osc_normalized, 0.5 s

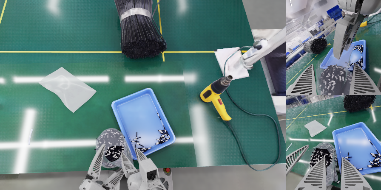R 409 -14 148, 58 33 -74, 22 -94 -25, 47. L 402 47 136, 83 -45 -34, -56 -65 -51, 119. Camera 423 -32 834, 32 -6 -95, -4 -100 5

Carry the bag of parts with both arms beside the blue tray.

[-0.003, 0.006, 0.001, 0.003, -0.002, 0.003, 1.00, 0.004, 0.005, 0.002, 0.003, 0.004, -0.003, -0.52]
